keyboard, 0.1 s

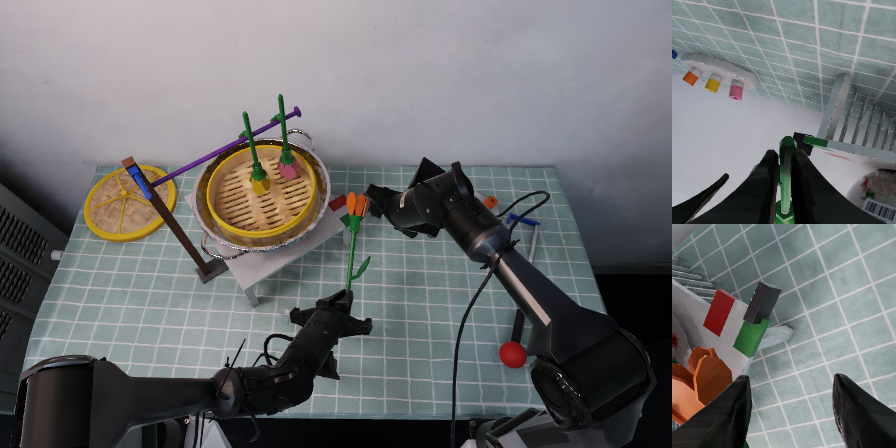R 96 643 385, -22 90 38, 84 37 -39, 43. L 14 697 243, 39 53 75, -91 33 24, 7. Camera 849, 0 87 50, 100 0 0

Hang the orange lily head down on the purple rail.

R> d7 f5 w10 k1 e3 j1 L> a4 r8 w1 q2 l2 x7
